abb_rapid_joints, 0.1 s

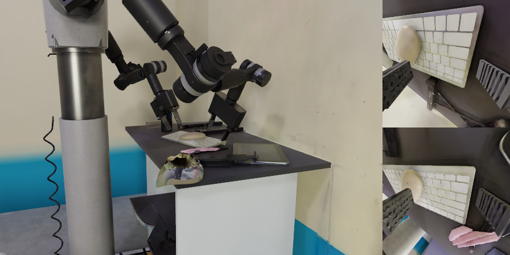R joints -54 73 55 -74 61 94 8, 494 -166 59, -17 44 -88, 31 -83 -47, 80. L joints -122 -73 -27 107 -29 -76 -91, 381 57 58, 30 -39 -87, -30 83 -47, 80. Camera -29 -1262 301, 35 92 -18, 94 -35 0
T_ROB_R: MoveAbsJ [-53.6,72.7,54.9,-73.6,60.7,93.7,7.9], vmax, fine, tool0;
T_ROB_R: g_MoveTo 80.0;
T_ROB_L: MoveAbsJ [-121.7,-72.6,-26.8,107.0,-28.8,-76.2,-91.2], vmax, fine, tool0;
T_ROB_L: g_MoveTo 80.0;

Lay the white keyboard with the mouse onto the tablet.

T_ROB_R: MoveAbsJ [-54.3,72.8,54.8,-72.7,60.0,92.4,7.1], vmax, fine, tool0;
T_ROB_R: g_MoveTo 79.6;
T_ROB_L: MoveAbsJ [-121.7,-72.6,-25.2,105.6,-28.5,-74.4,-91.7], vmax, fine, tool0;
